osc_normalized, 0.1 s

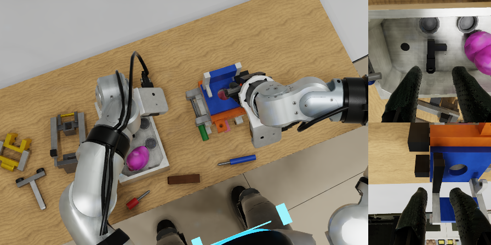R 300 -124 181, 51 -4 -86, 8 100 0, 24. L 336 106 85, -2 10 -99, -99 10 3, 33. Camera 85 78 951, 24 -10 -97, -38 -92 0

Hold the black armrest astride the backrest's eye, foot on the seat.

[0.000, 0.000, 0.000, 0.000, 0.000, 0.000, 0.34, -0.001, 0.002, 0.003, 0.000, 0.000, 0.000, 0.09]
